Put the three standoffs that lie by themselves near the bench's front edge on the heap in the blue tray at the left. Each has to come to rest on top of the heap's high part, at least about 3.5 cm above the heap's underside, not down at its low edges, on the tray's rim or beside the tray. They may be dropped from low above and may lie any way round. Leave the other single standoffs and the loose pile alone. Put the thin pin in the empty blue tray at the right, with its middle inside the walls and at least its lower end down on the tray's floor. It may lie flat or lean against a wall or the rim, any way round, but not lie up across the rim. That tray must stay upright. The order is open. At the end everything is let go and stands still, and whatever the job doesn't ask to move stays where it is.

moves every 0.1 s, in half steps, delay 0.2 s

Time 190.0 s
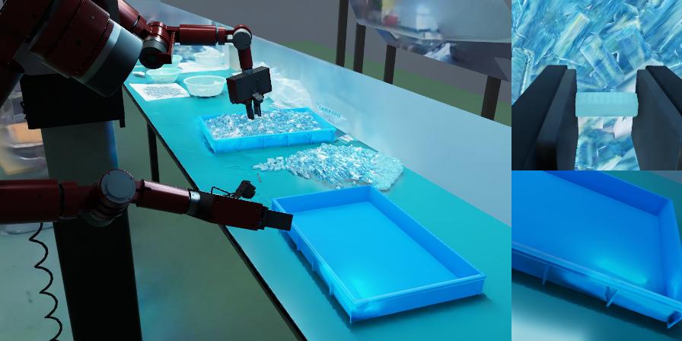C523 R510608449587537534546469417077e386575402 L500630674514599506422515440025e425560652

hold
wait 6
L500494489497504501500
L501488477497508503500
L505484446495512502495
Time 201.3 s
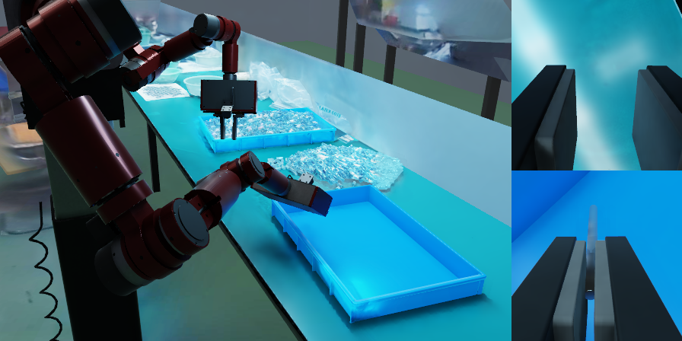C523 R534635509548561563579500439003e473588402 L482616577497595470401500510020e427573623

R503510497
hold
hold
hold
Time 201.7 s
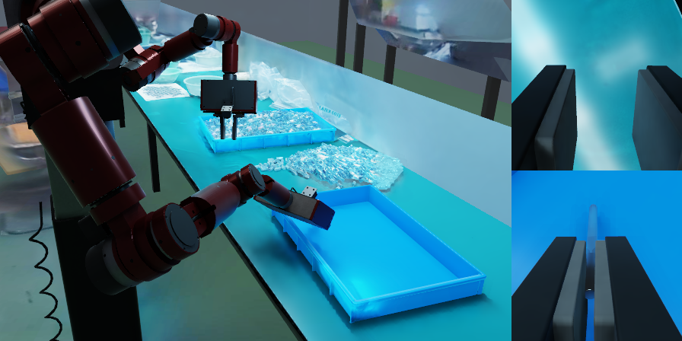C523 R535640507550562560577500436003e470590404 L482616577497595470401500510020e427573623

R500500500502502501518
R500500500500502500518
R500502500500500500508
hold
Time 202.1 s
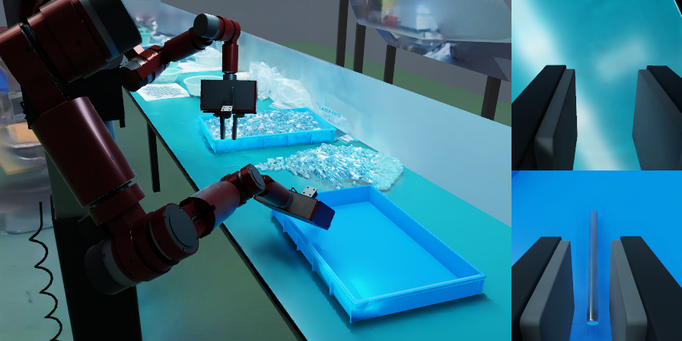C523 R535640507551562560576500436016e469590404 L482616577497595470401500510020e427573623

hold
hold
R496486494
R491472490
R483446478
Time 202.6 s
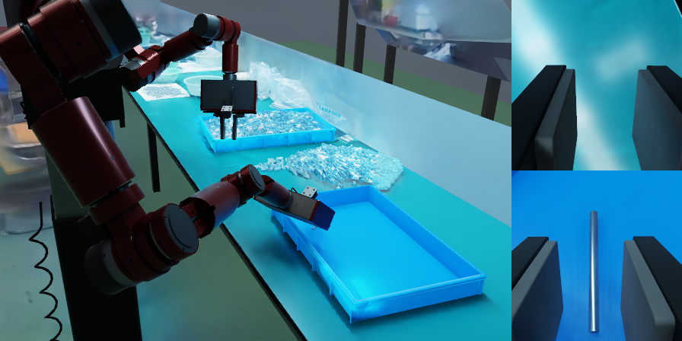C523 R535639507550562560577500436021e470590403 L482616577497595470401500510020e427573623

R475424471
R483440478
R491460485
R497480492
